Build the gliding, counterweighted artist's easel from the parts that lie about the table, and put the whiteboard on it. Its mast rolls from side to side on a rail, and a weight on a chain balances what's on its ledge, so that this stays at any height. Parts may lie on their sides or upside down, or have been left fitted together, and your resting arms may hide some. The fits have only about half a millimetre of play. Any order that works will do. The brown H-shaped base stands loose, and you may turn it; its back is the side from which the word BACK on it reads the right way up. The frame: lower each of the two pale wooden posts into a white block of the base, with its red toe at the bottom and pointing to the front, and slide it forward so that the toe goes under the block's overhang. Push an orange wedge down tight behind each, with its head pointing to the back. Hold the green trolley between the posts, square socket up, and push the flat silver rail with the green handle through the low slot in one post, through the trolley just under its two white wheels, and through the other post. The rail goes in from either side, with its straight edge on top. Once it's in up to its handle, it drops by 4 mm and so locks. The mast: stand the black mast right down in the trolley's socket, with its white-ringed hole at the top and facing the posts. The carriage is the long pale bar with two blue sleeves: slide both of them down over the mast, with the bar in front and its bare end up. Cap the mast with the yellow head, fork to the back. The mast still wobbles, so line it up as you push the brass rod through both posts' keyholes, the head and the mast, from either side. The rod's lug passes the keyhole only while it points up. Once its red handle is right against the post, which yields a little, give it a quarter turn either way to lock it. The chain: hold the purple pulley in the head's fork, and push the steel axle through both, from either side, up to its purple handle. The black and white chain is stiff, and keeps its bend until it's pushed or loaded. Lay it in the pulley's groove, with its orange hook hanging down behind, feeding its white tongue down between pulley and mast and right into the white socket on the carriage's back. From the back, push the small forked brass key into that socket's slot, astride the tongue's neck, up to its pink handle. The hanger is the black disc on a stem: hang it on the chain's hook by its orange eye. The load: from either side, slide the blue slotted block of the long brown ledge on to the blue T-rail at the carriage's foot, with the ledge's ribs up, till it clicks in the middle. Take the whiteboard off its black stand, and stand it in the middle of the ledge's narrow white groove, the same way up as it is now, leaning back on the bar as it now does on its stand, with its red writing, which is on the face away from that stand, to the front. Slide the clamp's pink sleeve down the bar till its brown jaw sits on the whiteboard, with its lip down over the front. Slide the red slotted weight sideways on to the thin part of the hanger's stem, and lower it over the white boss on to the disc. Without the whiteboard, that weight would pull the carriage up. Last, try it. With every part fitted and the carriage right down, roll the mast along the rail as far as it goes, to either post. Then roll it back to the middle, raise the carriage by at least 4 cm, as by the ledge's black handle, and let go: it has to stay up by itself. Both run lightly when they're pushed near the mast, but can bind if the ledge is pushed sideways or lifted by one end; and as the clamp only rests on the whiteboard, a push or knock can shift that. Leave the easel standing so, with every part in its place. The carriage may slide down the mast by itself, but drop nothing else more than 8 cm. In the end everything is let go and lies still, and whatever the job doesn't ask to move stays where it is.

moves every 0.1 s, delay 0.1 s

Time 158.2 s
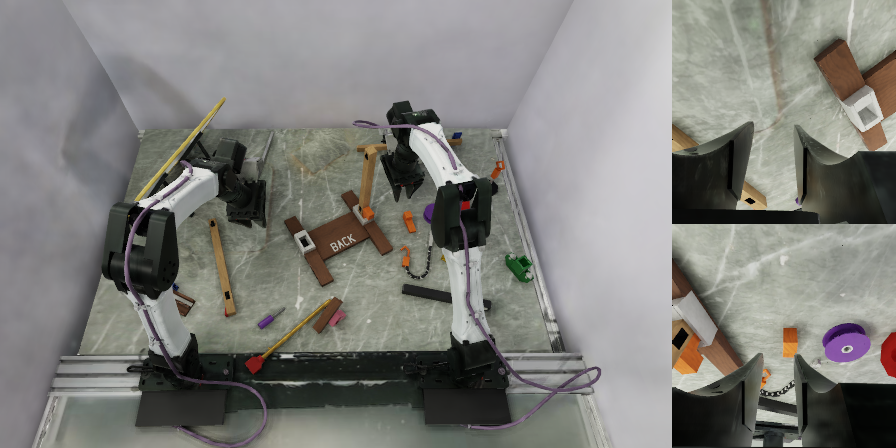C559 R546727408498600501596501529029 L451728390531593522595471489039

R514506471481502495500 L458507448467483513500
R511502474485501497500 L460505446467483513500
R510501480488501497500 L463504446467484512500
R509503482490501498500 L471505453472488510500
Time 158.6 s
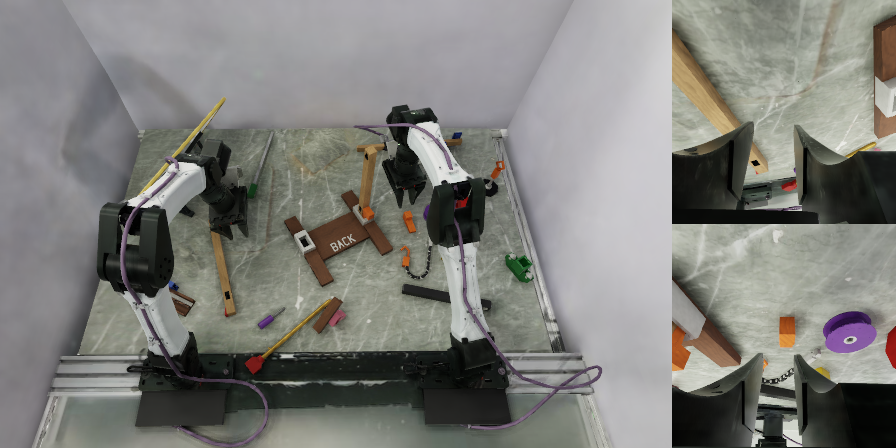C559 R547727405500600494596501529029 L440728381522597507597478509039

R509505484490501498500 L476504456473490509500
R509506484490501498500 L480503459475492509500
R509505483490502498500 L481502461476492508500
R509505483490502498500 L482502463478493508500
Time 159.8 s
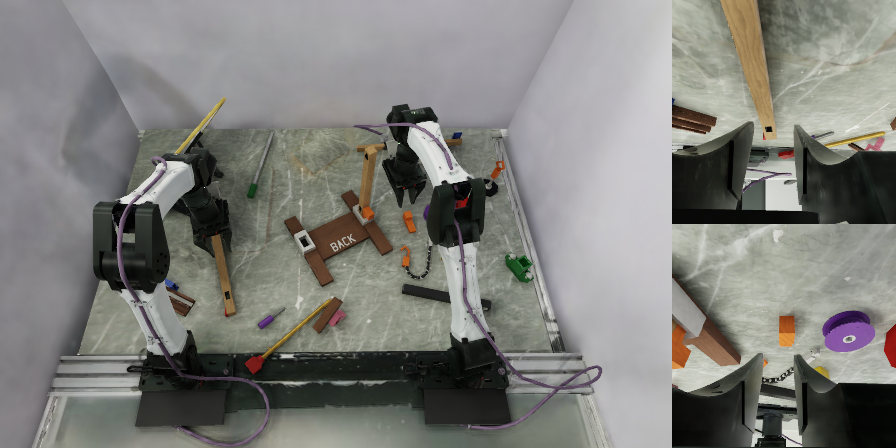C559 R547727405500600494596501529029 L432730370516598490595488527039

R509505483490502498500 L493509474485499504500
R509505484490502498500 L493509474485499504500
R509506484490502498500 L493509474485499504500
R509506483490502498500 L493509474485499504500
R508505484490502498500 L493509474485499504500
R509506483490502498500 L493509474485499504500
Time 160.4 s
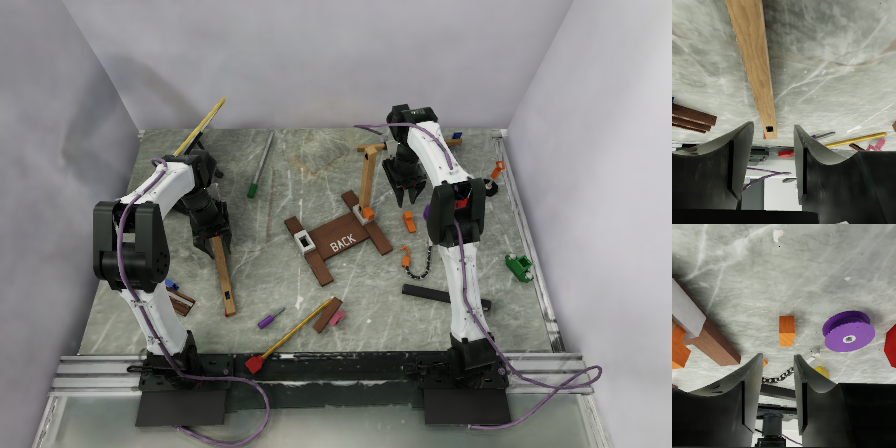C559 R547727405500600494596501529029 L432730370515598489595489528039

R509505483490502498500 L494507476486499503500
R509505484490502498500 L496502481490500503500
R509505483490502498500 L498497487494500501500
R509505483490502498500 L499496491496500501500
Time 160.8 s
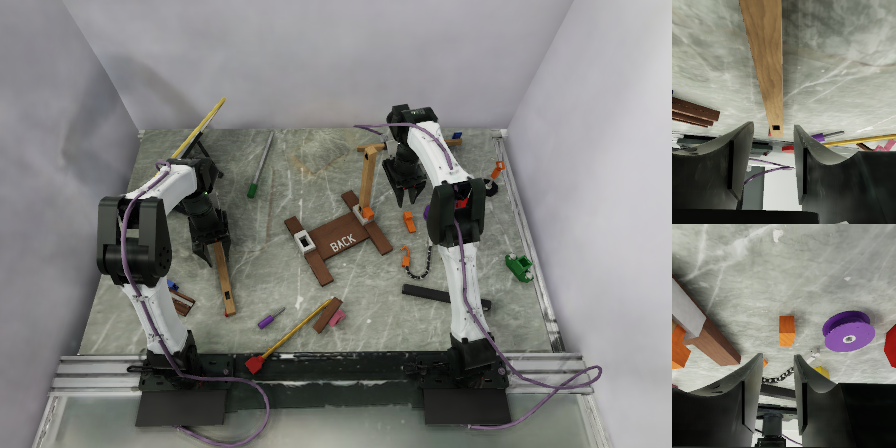C559 R547727405500600494596501529029 L430733365513597480595493530039

R509506483490502498500 L500496492496500500500
R509506483490502498500 L500496492497500500500
R509505483490502498500 L500496493497500500500
R509505482489502498500 L500496493497500500500
R509505482489502498500 L500496493
R509505482489502498500 L500496493497500500500
R509505484490502498500 L500496493497500500500
R508506484490502498500 L500496493
R509506484490502498500 L500496493
R508505484490502498500 L500496494
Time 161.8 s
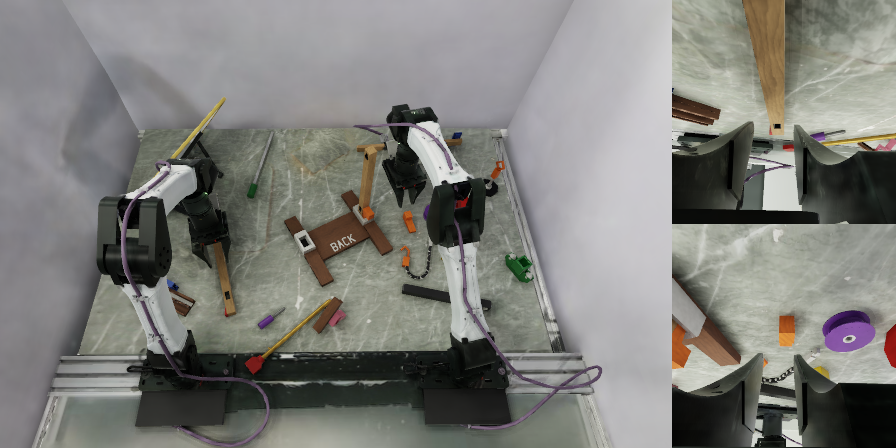C559 R547727405500600494596501529029 L430733364513597479595494530039

R508505484490502498500 L500497496
R508506484490502498500 L500498498
R509506484490502498500
R509505484490502498500
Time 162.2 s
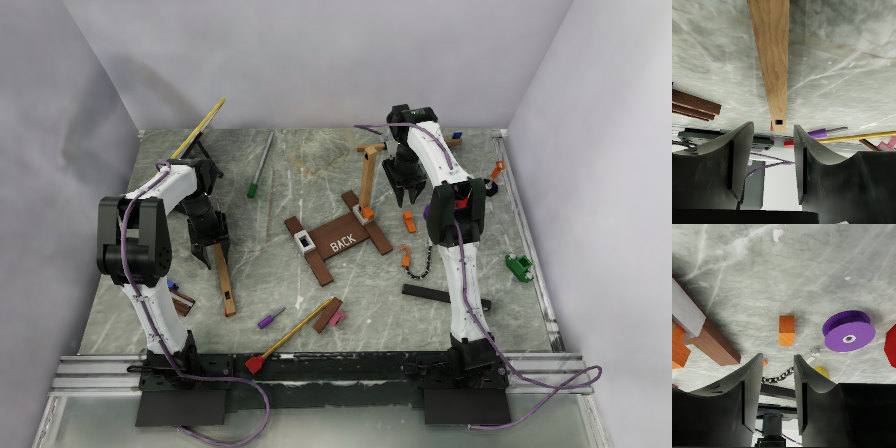C559 R547727405500600494596501529029 L430733363513596477595495530039

R508506484490502498500
R509506484490502498500 L501505499
R508505484490502498500 L502511498
R509505484490502498500 L502516498
R509505484490502498500 L503519501
R508506484490502498500 L502515505504500500500
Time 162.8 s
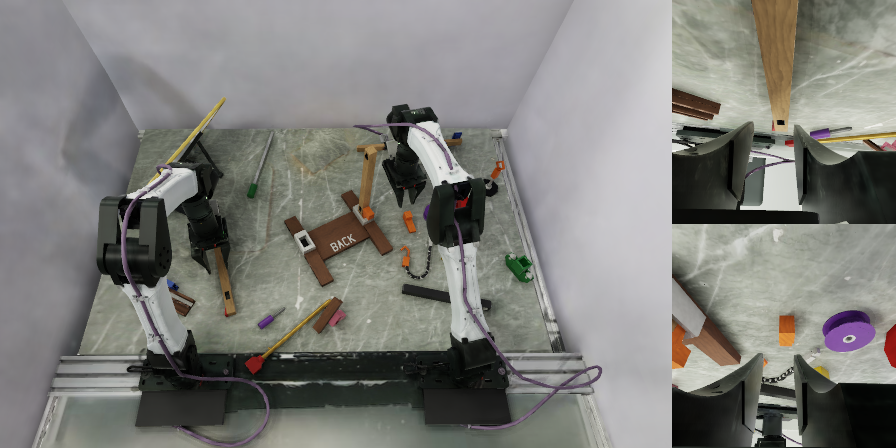C559 R547727405500600494596501529029 L430735360512596474595496530039

R508506484490502498500 L502515506504500500500
R508506484490502498500 L502514506504500500500
R508506484490502498500 L502515506503500500500
R509505484490502498500 L503515505503500500500
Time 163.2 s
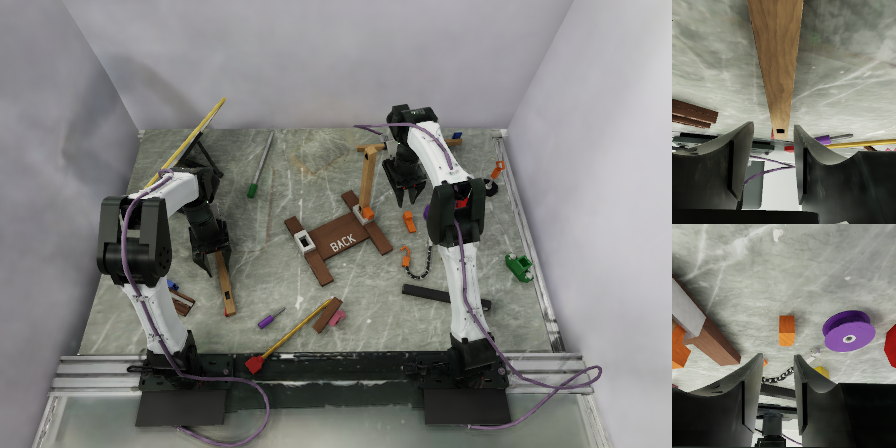C559 R547727404501600493596501529029 L430738360513596475595496531039

R508505485491502498500 L503515505
R506503488493501498500 L503515504
R504500491495501499500 L503512505
R503500491495501499500 L503510505
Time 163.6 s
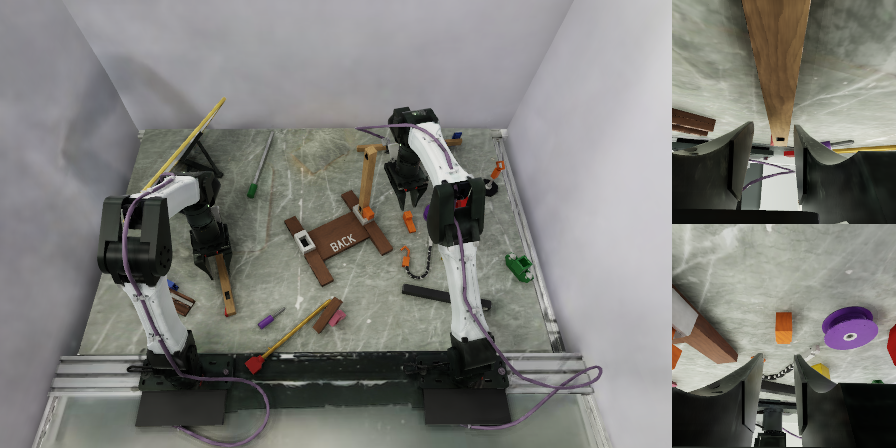C559 R549728403501599490596501528029 L430741360513596476595496531039

R503500491495501499500 L503508506
R503500491495501499500 L503507505
R503500492495501499500 L503506505
R503500492496501499500 L503506504
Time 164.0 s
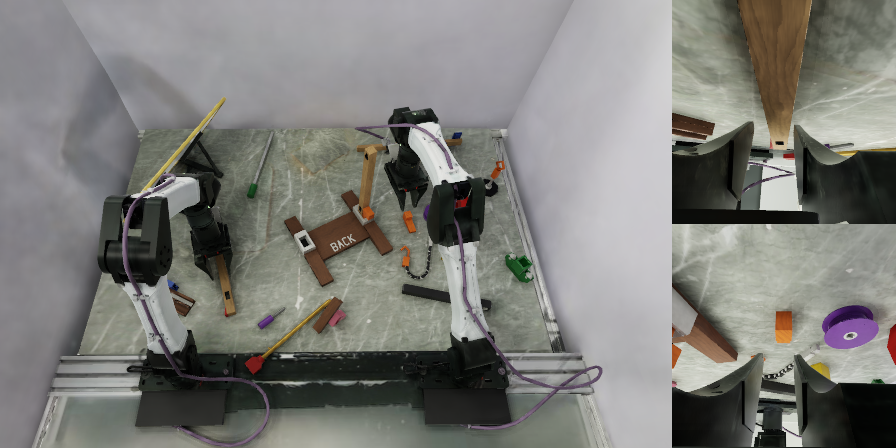C559 R549728403502599489596502528029 L430741360513596476595495532039

R502500493496501499500 L503506504
R502501493497501499500 L503506504
R502501493497501499500 L503505504
R502501494497500499500 L503505504
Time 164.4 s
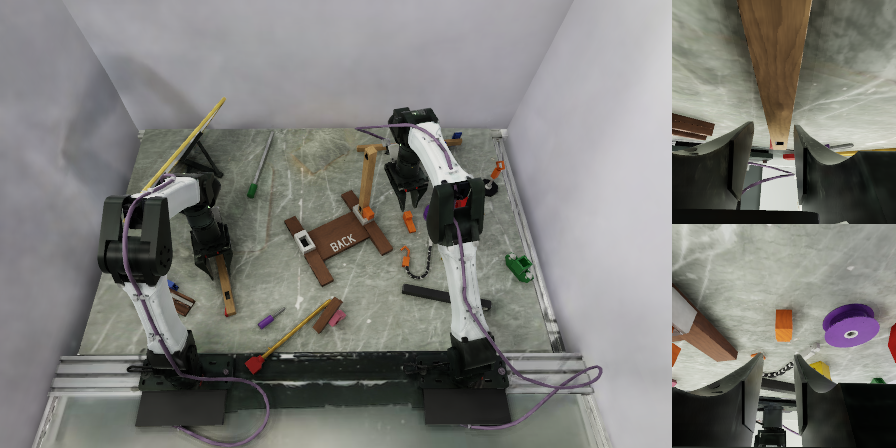C559 R549728403502599488596502528029 L430741360513596477595495532039

R502501494497500499500 L502505504
R502501494497500499500 L502504503
R502501494497501499500 L502504503
R502501494497501500500 L502504503
R502501494497501500500 L502503503
R502501494497500500500 L502503502
R502501494497501500500 L502503503
R502501494497501500500 L502503503
R501501494497500500500 L502503503
R501501494497500500500 L502503503
R501501494497500500500 L502503503
R501501494497501500500 L502503502
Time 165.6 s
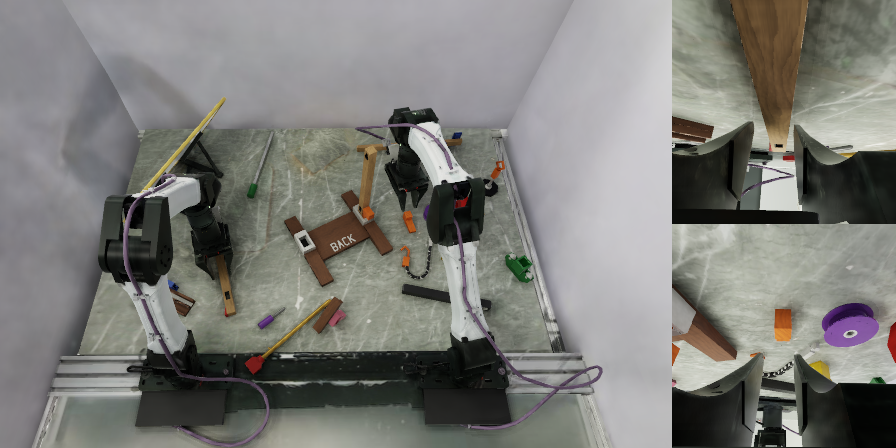C559 R549728403502599488596501528029 L430742361513597477595495531039

R501501494497500500500 L502502502
R501501494
R501501495
R501501495
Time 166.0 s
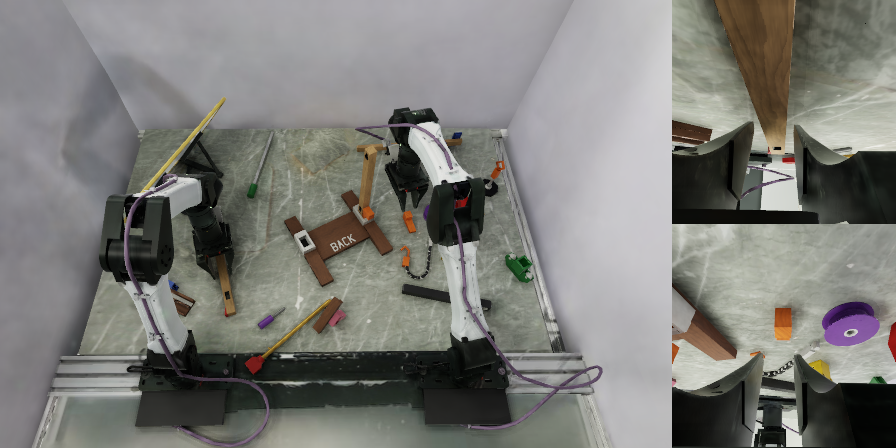C559 R549728402502599488596501528029 L431742361512597478595495531039

R501501495
R501501495 L500500500500501500461
R501501495 L500500500500501500461
R501501495 L500500500500500500474
R501501496 L500500500500500500481
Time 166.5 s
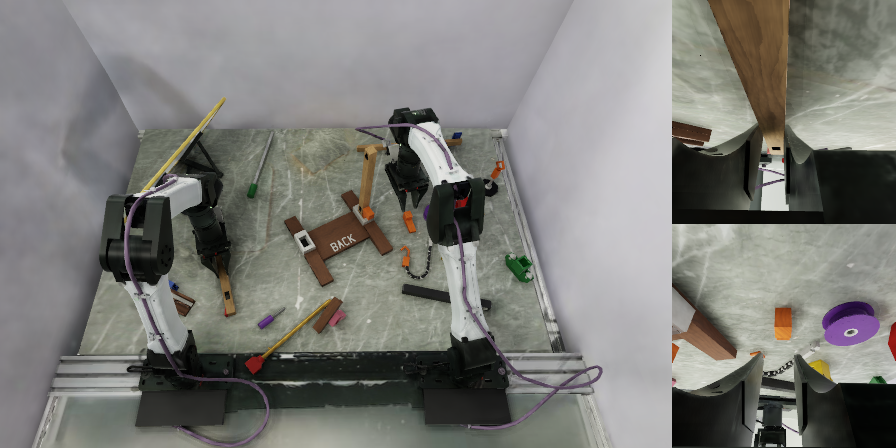C559 R549728402502599487596501528029 L431742361513597478595495531020

R501501496 L500500500500500499481
R501501496 L500500500500500499481
R501501497
R501501497
R501501497
R500501497
R500501497
R500501497
R500501497
R500501497
R500501497
R500501497
R500501498
R500501498
R500501498
R500501498
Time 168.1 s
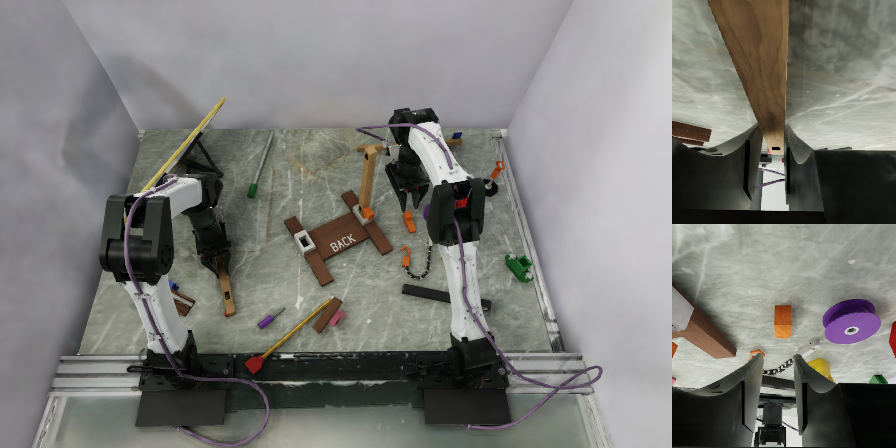C559 R549728401502599486596501528029 L431742361513597478595495531020

R500502498
R500502498
R500502499
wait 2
R501508499499501500509
R503514499499501500509
R503519498499501500507
R502520501
R500512505504501501500
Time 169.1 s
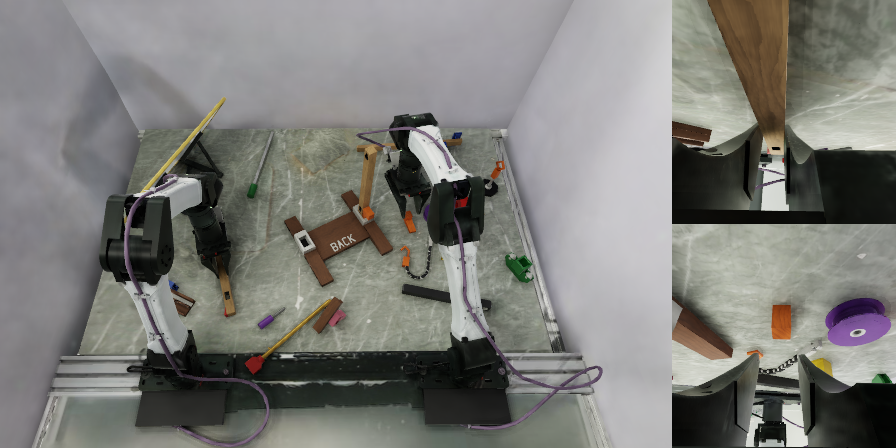C559 R551733398503598481596502527037 L431742361513597478595495530020

R499508508505501501500
R498506507505500501500
R498504508505500501500
R499504506505500501500
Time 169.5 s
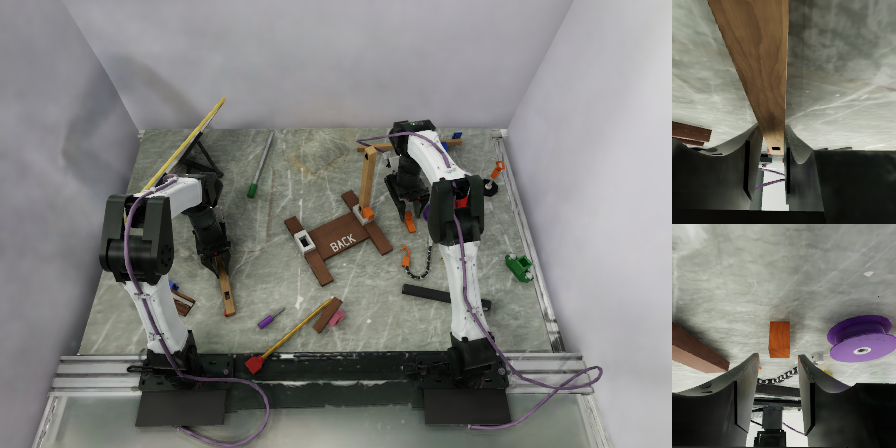C559 R551737399503598482596502527037 L431742361513597478595494530020

R499504506505500501500
R499504505504500501500
R499499507505500501500
R498496508505500501500
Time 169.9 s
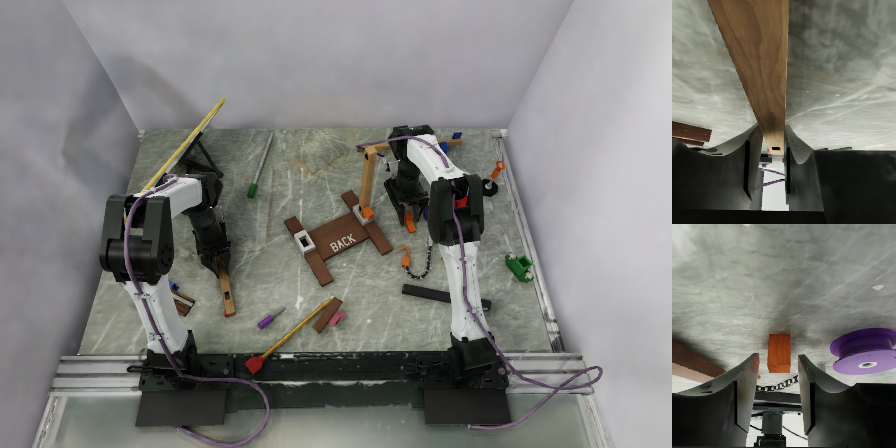C559 R551740398503598481596502527037 L431742361513597478595494530020

R499495506505500501500
R499495505504500501500
R499494505504500501500
R499492506505500501500
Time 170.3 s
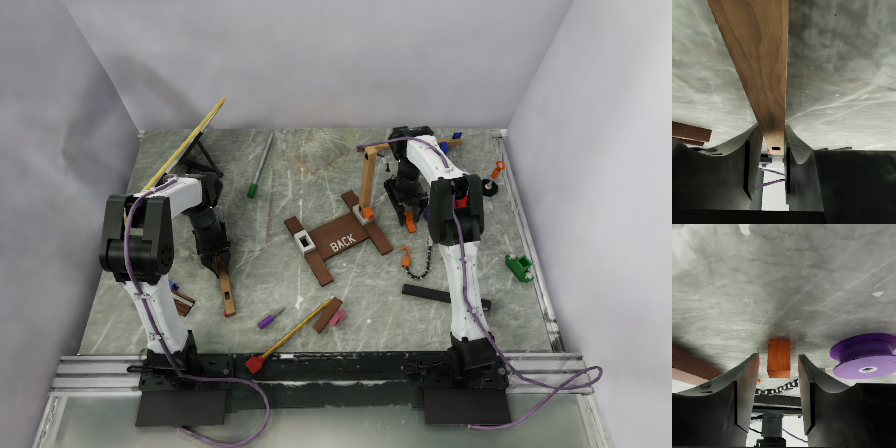C559 R551741399503598482596502527037 L431742361513597478595494530020

R499492506505500501500
R499492505504500501500
R499491506504500501500
R499491506504500501500
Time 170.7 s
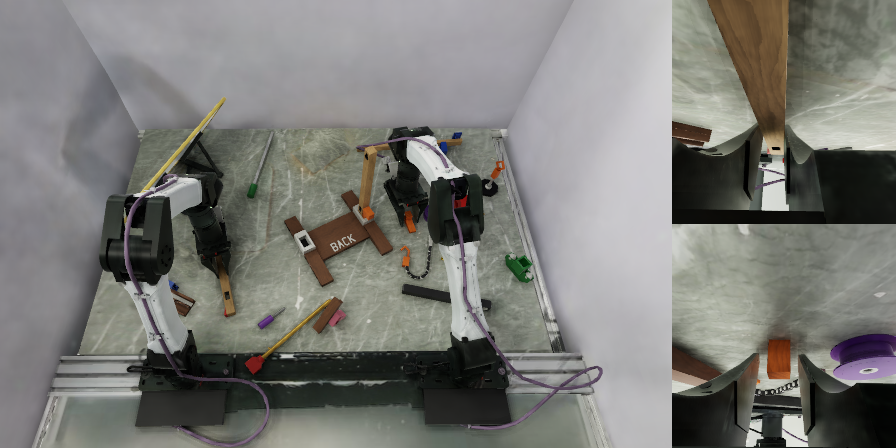C559 R551741398503598482596502527037 L431742361513597478595494530020

R499491507505500501500
R499491507505500501500
R499491506505500501500
R498491506505500501500
R499491506505500501500
R499490506505500501500
R499490506504500501500
R499490506504500501500
R499490506505500501500
R499490507505500501500
R498490507505500501500
R499490506505500501500
R499490507505500501500
R499490507505500501500
R498490506505500501500
R499490507505500501500
R499490507505500501500
R499490507505500501500
R498490507505500501500
R499490507505500501500
R499490506505500501500
R499490506504500501500
R499490505504500501500
R499490505504500501500
R498490506504500501500
R498490506504500501500
R498490506505500501500
R498490507505500501500
R498491507505500501500
R499490505504500501500
R499490505504500501500
R499490505504500501500
R498490506504500501500
R498491506504500501500
R498491506504500501500
R498491506504500501500
R498491506504500501500
R499491506504500501500
R499491506504500501500
R499492505504500500500
R499494504
R499496503
R499497502
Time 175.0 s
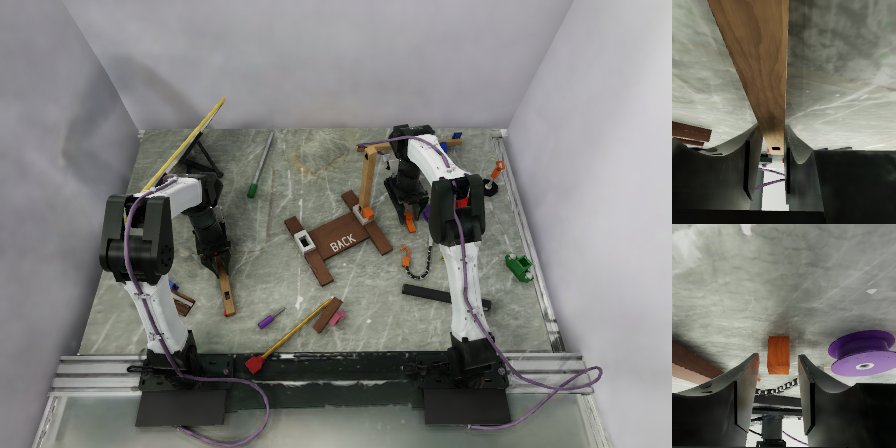C559 R551740399503599484596502527037 L431742361513597478595494530020

R499497501
R499497501
R499497501
R499497501
R499497501
R499497501
R499497501
R500497501
R499497501
R499497501
R499497501
R499497501
R499497501
R499497501
R500498501
R499498501
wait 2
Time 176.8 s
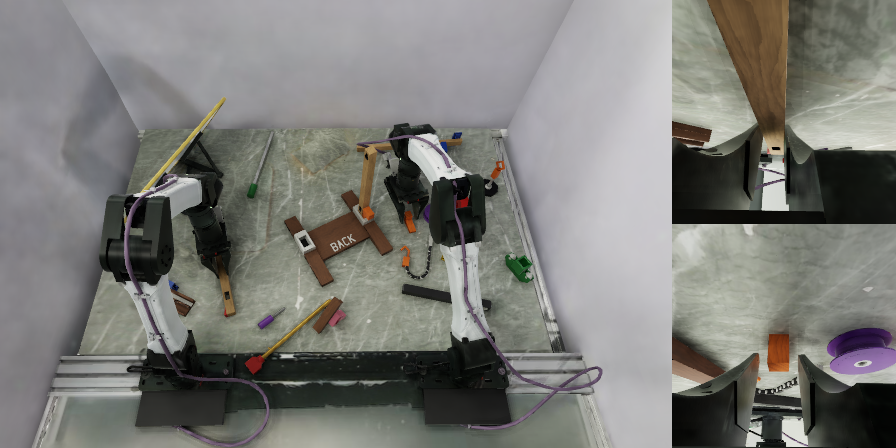C559 R551739400502599485596502527037 L431742361513597478595494530020

R500500500500500500462
R500500500500500500462
R500500500500500500476
R500501500500500500483
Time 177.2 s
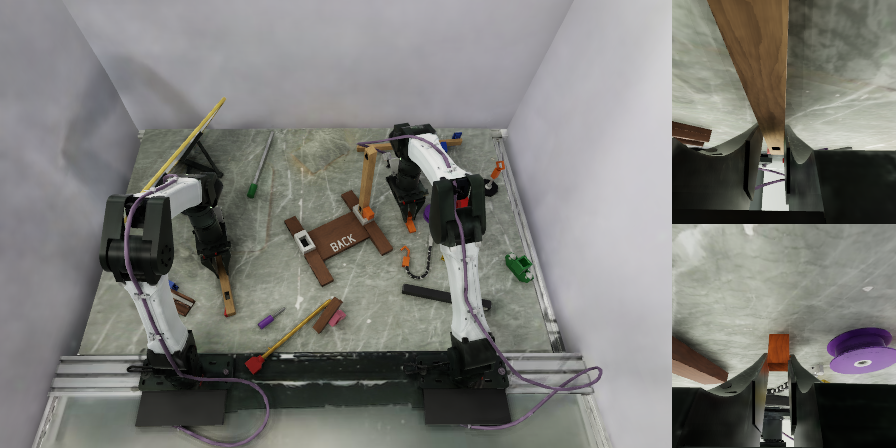C559 R551739400502599485596502527018 L431742361513597478595494530020

R500500500500500500483
R500500500500500500483
R500487496 L500486500
R501474492 L500472500
R503463484501500500490 L504465504504503498490
R505457476502500500490 L509459509508505496490
R507458468502500499490 L513457512513506494490
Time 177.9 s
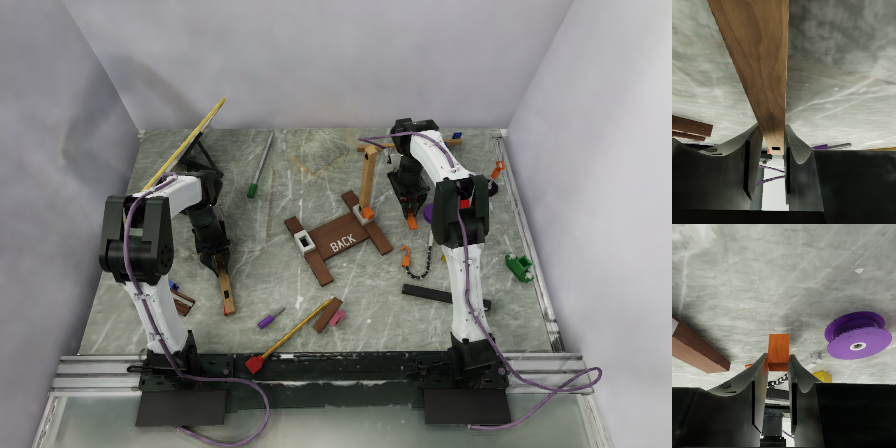C559 R551730399501599490596501527018 L431739362513597479595493530020

R510469459501500498490 L516462514514508493490
R511481456501500498490 L519468514515509492490
R512489454502500497490 L520474515515510491490
R508496470503500498490 L516479514513508493490
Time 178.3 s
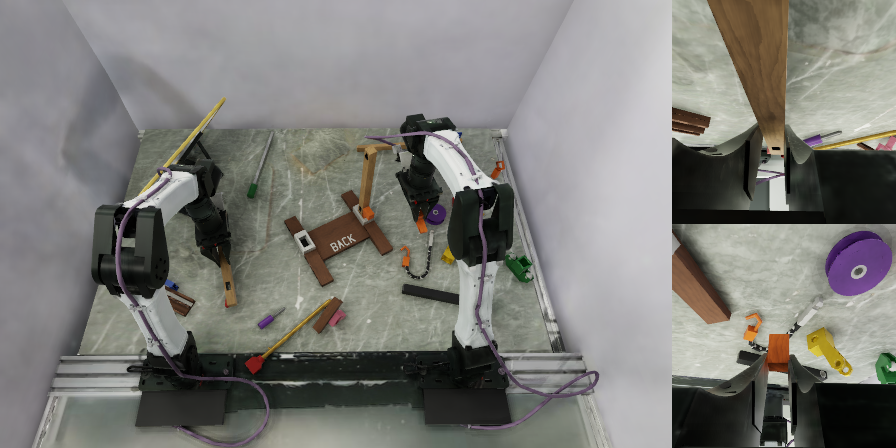C559 R554718384502600492596500527018 L435732365517598489596485522020

R502497474508498498490 L518478517516509492490
R496499474513496497490 L521478520518511491490
R495502472512495497490 L521478519518511491490
R485497478516492497490 L525476521520512490490
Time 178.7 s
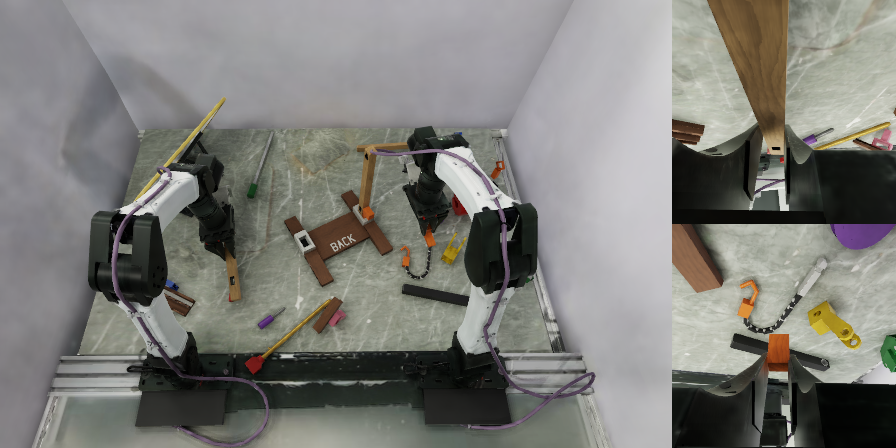C559 R555715372504600501595496530018 L440728370523597500597478513020

R480495489521491497490 L527475522522514489490
R475498492522490497490 L531473522525516488490
R472497493523489498490 L533471523527517487490
R471493499524490500490 L534469523528517487490
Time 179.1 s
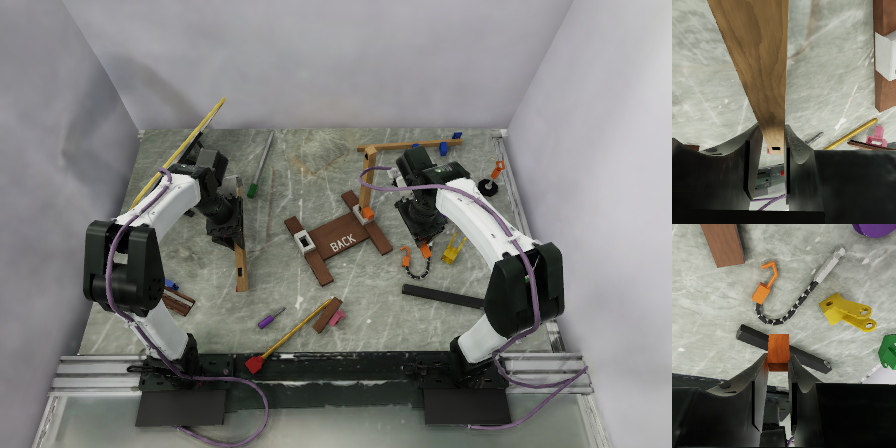C559 R548710365503597523590488541018 L447723374531594513595469497020

R470492501525491501490 L535468525528517486490
R468490502525491503490 L535468524528518487490
R466488501525491504490 L536466523529518487490
R465485501525492507490 L536465521530519487490
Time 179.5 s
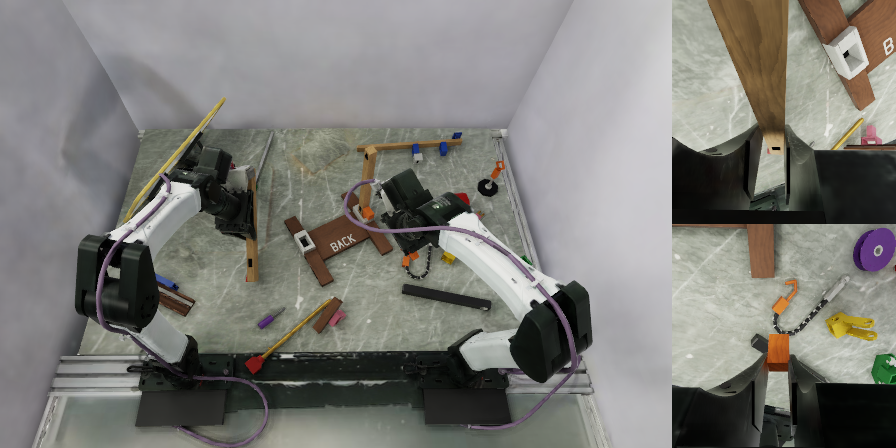C559 R539705361494589545584480550018 L455717379542587527590463476020

R464483500524492508490 L537462520531519487490
R464480498524493510490 L537460519531519486490
R463478496523493512490 L537459519532519486490
R473486501517497509490 L529465516525515489490
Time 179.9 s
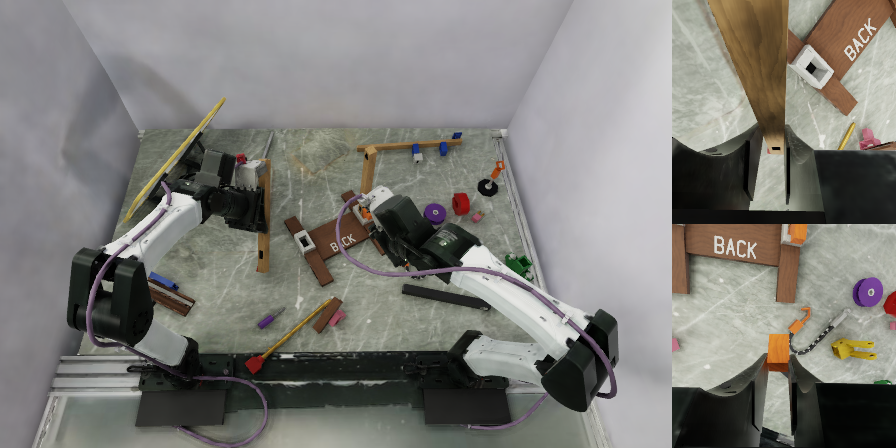C559 R529697356478575562579476556018 L464711381555575537581463455020

R473485500516497511490 L528464514526514489490
R471483498516497512490 L530462512527515489490
R476489498513497510490 L526465509524513490490
R472482494513496513490 L528460508526514490490
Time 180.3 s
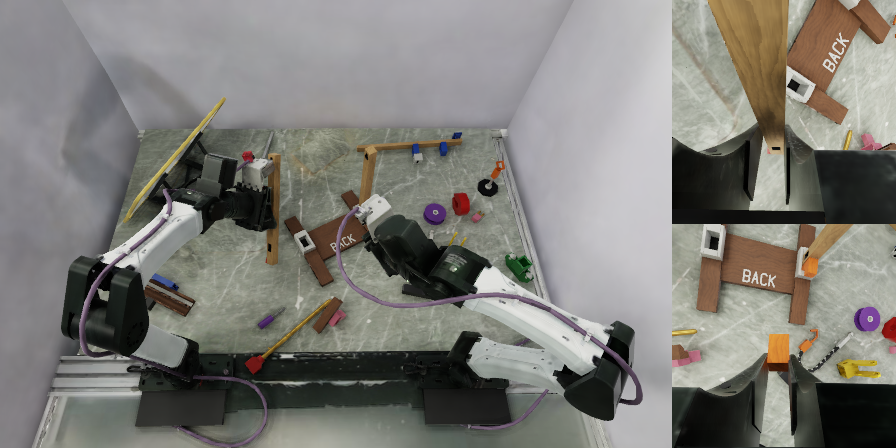C559 R522691351465563570576476560018 L470708382563566541574466441020

R471479493514497516490 L529457509528515489490
R475486496511498513490 L525462507525513490490
R471484492512496516490 L527460505527514490490
R470481492512497518490 L528457504529515489490
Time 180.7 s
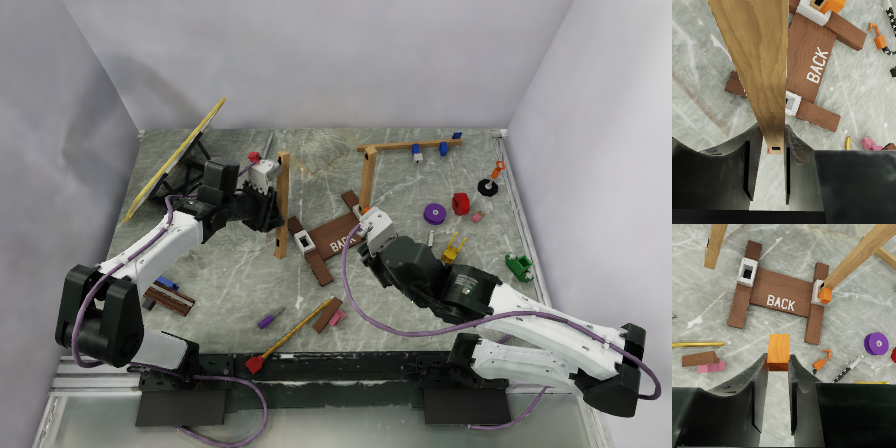C559 R516685347453550573575479563018 L475703382570556544566472430020

R463479488512497522490 L530455500532517488490
R458476484512495526490 L532453498534518487490
R454479490511498529490 L530460497534518487490
R452484494510500530490 L529467497534517488490
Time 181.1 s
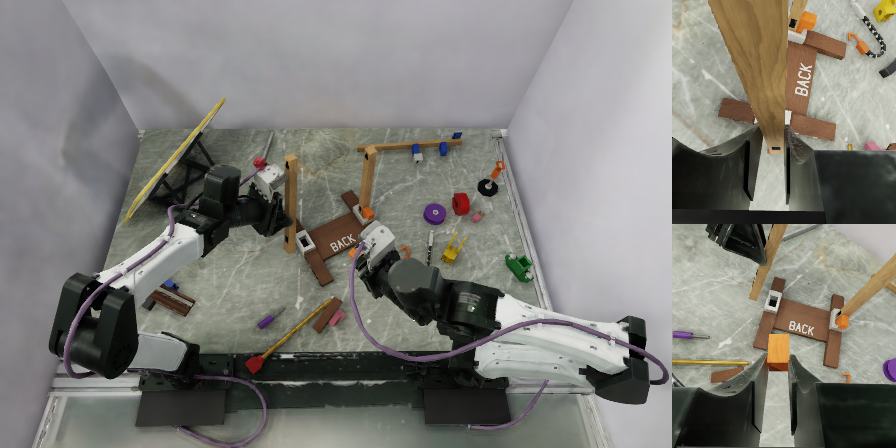C559 R507679339439532572573487568018 L481699378579543543554483418020

R452497506508504527490 L522477500527512490490
R454505517506507525490 L517482503522509491490
R457515524505509521490 L513484507518506492490
R467519527504509517490 L511483507515504493490
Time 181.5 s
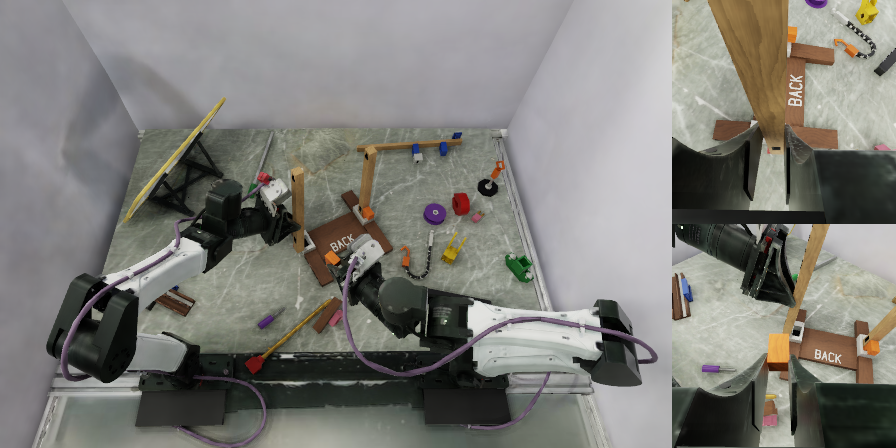C559 R494684340436517575575495566018 L485701376585534541546492412020

R478519530504509515490 L509483508512503495490
R487517534504510515490 L508483507510502496490
R491511526504508512490 L507483507510502497490
R495517524503506509490 L507483507509502497490
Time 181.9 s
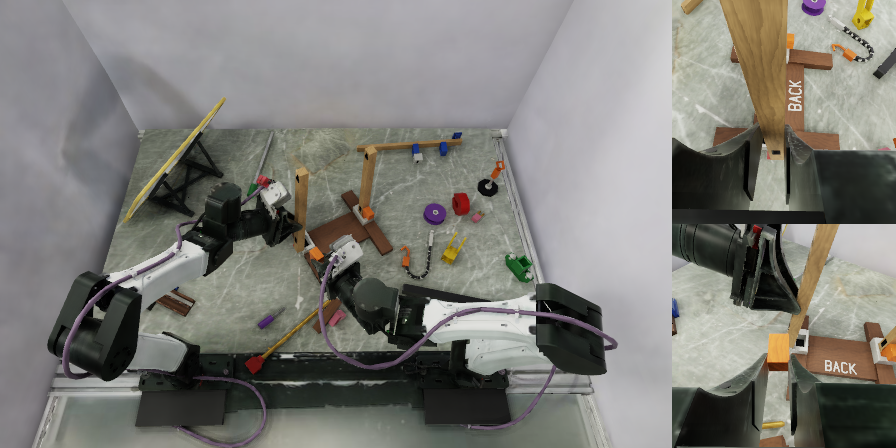C559 R489693349442512580581499559018 L485701376586531541545493411020

R499516521503506507490 L507483507509502497490
R501520523502506505490 L507483507509502497490
R501523519501505503490 L507483507509502497490
R500518514501503502490 L507483507509502497490
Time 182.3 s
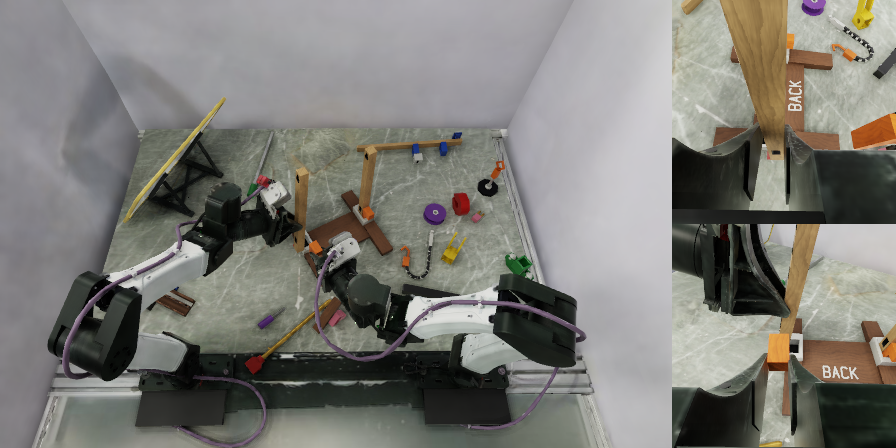C559 R489698355446510584584500554018 L485701376586531541545493411020

R501515511501502502490 L506483507509502497490
R501514510 L506483507509501497490
R501515509501502501490 L505483507508501497490
R502517508 L504486504506501497490
